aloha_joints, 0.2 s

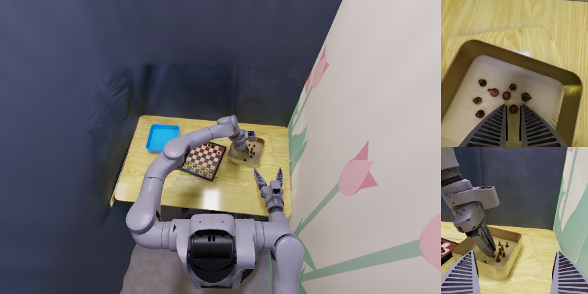R joints -144 4 8 -167 4 -23 7, 354 -258 172, 93 0 -36, 1 -100 1, 119. L joints -11 -2 97 -57 -41 48 -47, 529 -177 29, 0 -35 -94, -100 -1 0, 20. Camera -95 -33 1272, 47 1 -88, 0 -100 -1
[-0.191, -0.028, 1.684, -0.998, -0.718, 0.830, -0.821, 0.16, -2.521, 0.071, 0.145, -2.908, 0.064, -0.406, 0.117, 0.99]

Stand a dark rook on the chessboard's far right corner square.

[-0.191, -0.026, 1.683, -1.003, -0.719, 0.833, -0.819, 0.11, -2.521, 0.071, 0.145, -2.908, 0.064, -0.406, 0.117, 0.99]
